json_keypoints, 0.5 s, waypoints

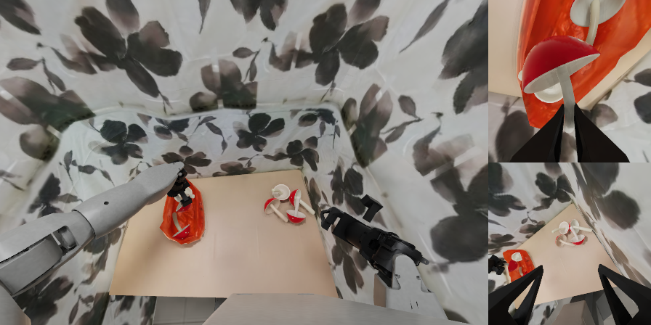R 318 -224 392, 57 8 -82, -39 -85 -36, 89. L 512 388 151, -4 31 -95, -62 74 27, 15. Base. Head 0 58. Camera 162 59 978, 54 0 -84, 0 -100 0
{"right": {"points": [249.3, -233.9, 490.1, 339.1, -177.7, 411.7, 296.8, -270.5, 372.7]}, "left": {"points": [516.8, 350.9, 265.2, 501.5, 401.2, 155.9, 523.4, 375.2, 146.6]}, "base": [0.0, 0.0, 0.000], "head": [0.000, 1.007]}

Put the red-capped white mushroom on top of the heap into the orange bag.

{"right": {"points": [248.1, -234.0, 488.8, 339.0, -178.1, 411.4, 297.1, -270.8, 372.1]}, "left": {"points": [510.8, 352.9, 217.2, 500.2, 397.6, 105.9, 512.6, 382.8, 100.6]}}
